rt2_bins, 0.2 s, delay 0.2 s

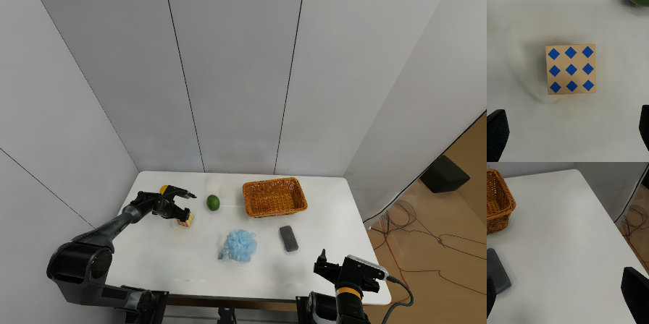R 110 -346 253, 83 -30 -48, -30 -95 7, 100. L 315 252 130, 31 -7 -95, -23 -97 0, 99. Camera -114 -50 915, 69 2 -73, 3 -100 0

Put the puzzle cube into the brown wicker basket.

0 128 128 128 128 128 128 0 135 127 111 128 128 128 0
